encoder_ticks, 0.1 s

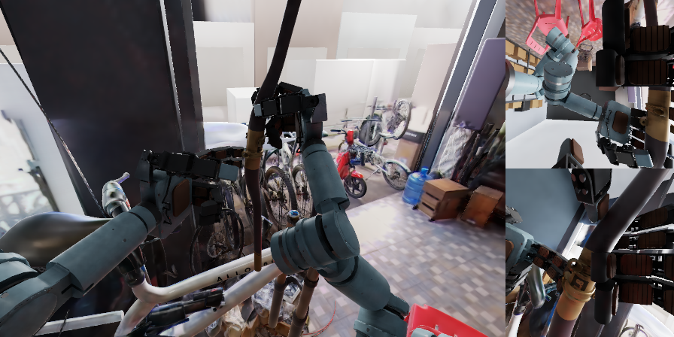R joints 150 -113 41 91 -62 -77 -57, 470 -133 1621, 31 95 0, -95 31 0, 23, tips -68 -79 101, -75 -115 113, -52 -123 110, -14 -81 61, 5 -92 53. L joints -141 -102 -54 117 -1 -78 76, 369 -70 1521, -48 -88 0, 81 -44 -39, 143, tips -81 48 121, -116 207 91, -91 219 86, -12 82 60, 8 92 52. Torso joints 371. Base. Head -15 25. Camera 43 -13 1697, 87 -23 -44, -26 -96 -1
3751,761,2520,3082,1337,1168,1403,23,-68,-79,101,-75,-115,113,-52,-123,110,-14,-81,61,5,-92,53,444,883,1435,3379,2038,1160,2913,143,-81,48,121,-116,207,91,-91,219,86,-12,82,60,8,92,52,371,0,0,2048,1877,2334

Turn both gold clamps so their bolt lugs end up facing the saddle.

3751,761,2520,3082,1337,1168,1403,0,-69,-78,102,-76,-115,113,-51,-122,109,-14,-82,62,5,-92,53,444,881,1438,3379,2042,1160,2911,145,-80,48,120,-116,206,91,-91,219,86,-12,82,60,8,92,53,371,0,0,2048,1877,2335
